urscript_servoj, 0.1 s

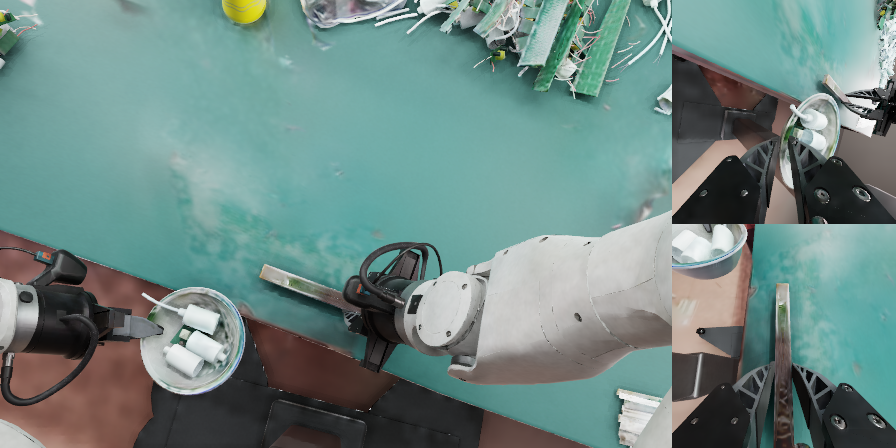R joints -153 81 107 -126 93 -11 -11, 249 -17 31, 5 49 -87, 100 -10 0, 20. L joints 130 35 -52 -126 -132 -1 -31, 146 227 50, 15 -66 -73, 22 -70 68, 9. Camera 155 -13 866, 22 6 -97, 25 -97 0
servoj([-2.6617, 1.4101, 1.8629, -2.1927, 1.6232, -0.1949, -0.1904]) # right
rq_move(191) # right
servoj([2.2640, 0.6087, -0.8990, -2.1966, -2.3012, -0.0180, -0.5392]) # left
rq_move(227) # left

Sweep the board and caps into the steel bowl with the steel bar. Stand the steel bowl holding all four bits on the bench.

servoj([-2.6368, 1.3331, 1.7797, -2.1706, 1.5406, -0.2222, -0.1330]) # right
rq_move(255) # right
servoj([2.2170, 0.6288, -0.9749, -2.2075, -2.4375, 0.0400, -0.4669]) # left
rq_move(255) # left
